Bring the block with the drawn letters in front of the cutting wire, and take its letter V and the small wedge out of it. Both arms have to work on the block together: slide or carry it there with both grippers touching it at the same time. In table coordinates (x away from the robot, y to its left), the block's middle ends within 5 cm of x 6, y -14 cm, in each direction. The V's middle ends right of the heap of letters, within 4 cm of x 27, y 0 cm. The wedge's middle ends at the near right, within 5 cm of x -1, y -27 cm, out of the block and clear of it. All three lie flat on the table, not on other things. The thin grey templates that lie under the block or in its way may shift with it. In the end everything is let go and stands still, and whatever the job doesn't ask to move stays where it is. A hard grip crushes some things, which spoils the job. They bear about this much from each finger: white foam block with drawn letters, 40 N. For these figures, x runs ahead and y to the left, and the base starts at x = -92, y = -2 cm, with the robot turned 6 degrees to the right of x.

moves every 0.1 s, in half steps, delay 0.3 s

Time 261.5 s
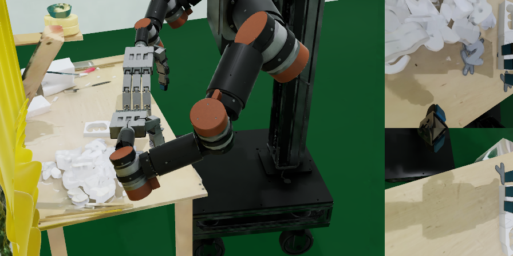C534 R464766696511599509557486581141e470727816 L464766610507599491447511584144e514713557 E500519

R501512494 L501512506
R501508492 L501508508
R501504490 L501504510
R502500488 L500500512
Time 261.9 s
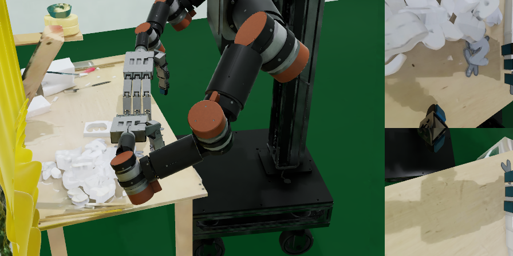C534 R464770695511599509557486581141e472729814 L464770611508599491447511584144e513715559 E500519

R501498490 L501498510
R501500492 L501500508
R501500496 L499500504
R500498498 L500498502
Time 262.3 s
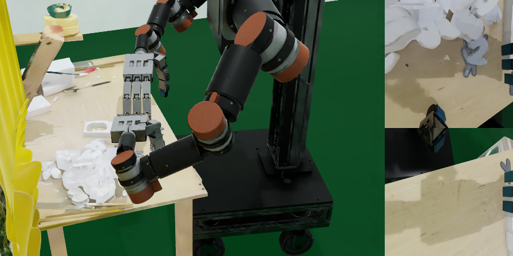C534 R464771693511599509557486581139e473730812 L464771613508599491447511584143e513715559 E500519

R500494500 L500494500
R502490500 L500490500
R500484500 L500484500
R500480500 L500480500
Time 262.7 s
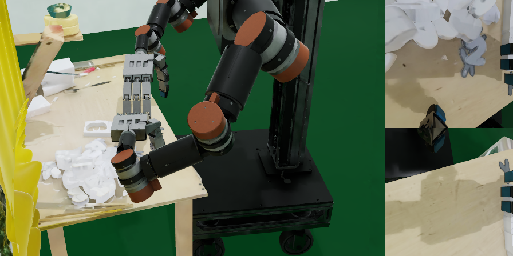C534 R464771692511599509557486581137e473729811 L464770614508599491447511584141e513715559 E500519

R500476500 L500476500
R500474500 L500474500
R500486500 L500486500
hold
